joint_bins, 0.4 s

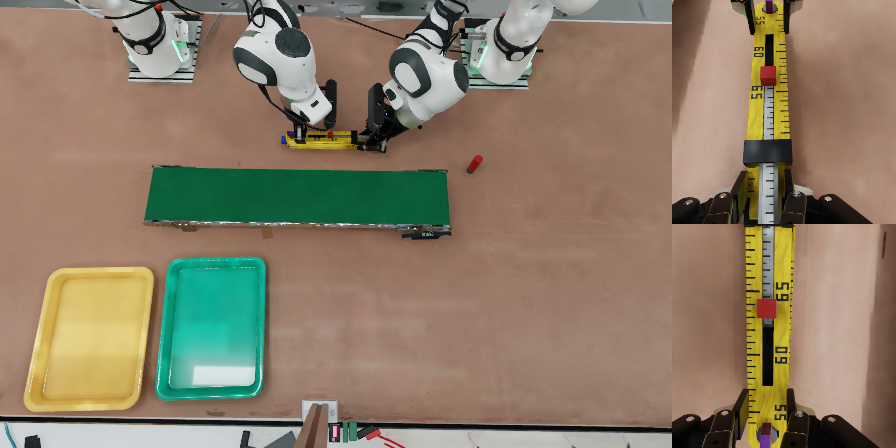R joints 47 20 11 -130 -10 149 -24, 273 -71 47, 0 0 -100, 100 1 0, 34. L joints -58 20 3 -139 -114 159 145, 276 98 18, 0 -57 -82, -100 1 0, 34. Camera 865 19 1036, -32 1 -95, -1 100 1

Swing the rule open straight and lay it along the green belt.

127 120 130 127 132 121 129 0 128 118 127 123 139 131 115 1
